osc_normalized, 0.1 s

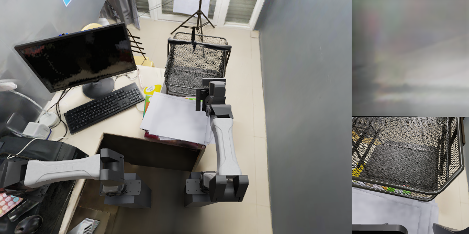R 334 -213 217, 73 0 -68, 0 -100 0, 74. L -17 414 216, 12 34 -93, 96 -29 2, 58. Camera -121 -48 984, 46 -2 -89, -2 -100 1

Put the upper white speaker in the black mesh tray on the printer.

[0.000, 0.000, 0.000, 0.000, 0.000, 0.000, -1.00, 0.001, 0.000, -0.026, -0.042, 0.012, 0.004, 0.54]
